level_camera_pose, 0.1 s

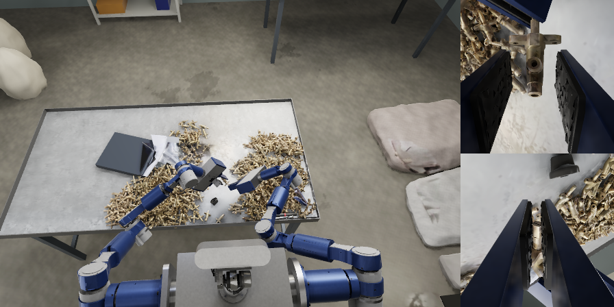R 6 1189 574, -71 70 6, -50 -44 -75, 5. L -37 1163 597, 48 84 25, -68 54 -49, 27. Camera 1286, 0 84 54, 100 0 0
R501797393429570506450456425005 L491791399548584525432554451027

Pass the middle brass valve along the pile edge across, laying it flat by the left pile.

R501797393429570506450457425000 L491792399548584525432554451000
